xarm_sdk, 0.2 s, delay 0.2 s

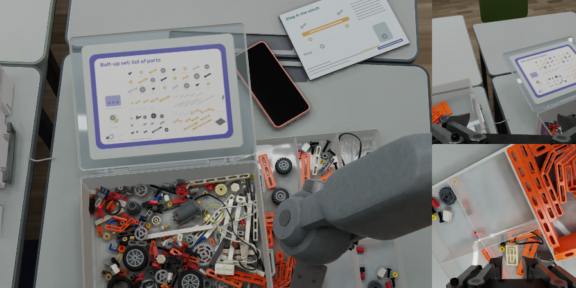R 351 -132 58, 19 -26 -95, 40 90 -16, 23. L 304 438 322, 76 -31 -57, -39 -92 -1, 101. Camera 117 82 1223, 32 -2 -95, -6 -100 0
right.set_servo_cartesian([351.5, -131.6, 57.8, -170.2, 15.8, 158.7])
right.set_gripper_position(197)
left.set_servo_cartesian([303.6, 437.5, 322.3, -179.0, -55.1, -23.5])
left.set_gripper_position(850)

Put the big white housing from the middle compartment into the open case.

right.set_servo_cartesian([358.7, -139.9, 24.5, -169.9, 16.0, 158.5])
right.set_gripper_position(202)
